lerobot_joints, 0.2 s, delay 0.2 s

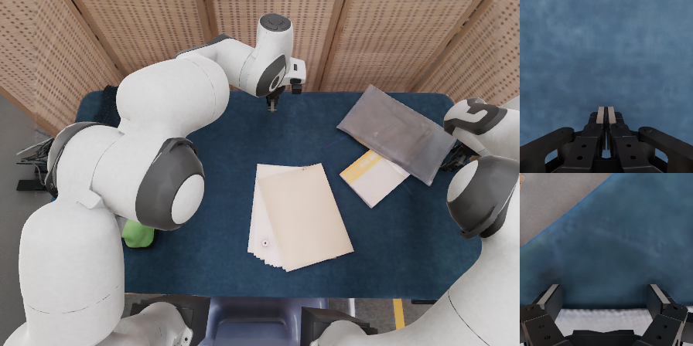R joints -22 46 -11 -94 13 139 39, 580 -605 10, 1 2 -100, -83 56 0, 74. L joints -11 46 -12 -82 10 128 15, 684 -3 84, 1 -1 -100, -100 -8 -1, 2. Camera 154 -17 858, 36 4 -93, 9 -100 -1
{"right_j1.pos": -21.6, "right_j2.pos": 45.7, "right_j3.pos": -10.8, "right_j4.pos": -94.5, "right_j5.pos": 13.2, "right_j6.pos": 139.0, "right_j7.pos": 39.3, "right_grip.pos": 87, "left_j1.pos": -11.0, "left_j2.pos": 45.9, "left_j3.pos": -11.8, "left_j4.pos": -82.1, "left_j5.pos": 10.4, "left_j6.pos": 127.7, "left_j7.pos": 14.7, "left_grip.pos": 2}

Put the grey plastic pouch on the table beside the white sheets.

{"right_j1.pos": -21.7, "right_j2.pos": 45.5, "right_j3.pos": -10.8, "right_j4.pos": -94.8, "right_j5.pos": 13.2, "right_j6.pos": 139.3, "right_j7.pos": 39.7, "right_grip.pos": 88, "left_j1.pos": -11.0, "left_j2.pos": 45.9, "left_j3.pos": -11.8, "left_j4.pos": -82.1, "left_j5.pos": 10.4, "left_j6.pos": 127.7, "left_j7.pos": 14.7, "left_grip.pos": 0}
